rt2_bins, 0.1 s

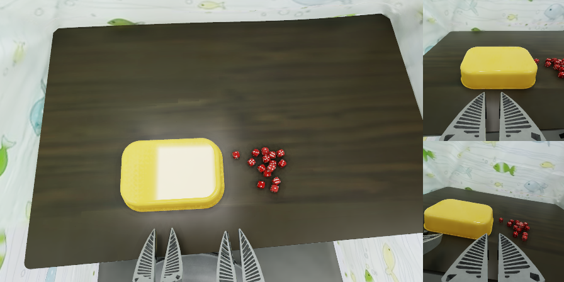R 438 -94 83, 91 9 -41, 16 -98 15, 20. L 437 53 48, 79 5 -61, 6 -100 0, 29. Base. Camera 475 -38 637, 29 -1 -96, 1 -100 2

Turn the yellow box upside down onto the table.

1 128 128 128 128 128 128 209 128 128 128 128 128 128 196 128 128 128
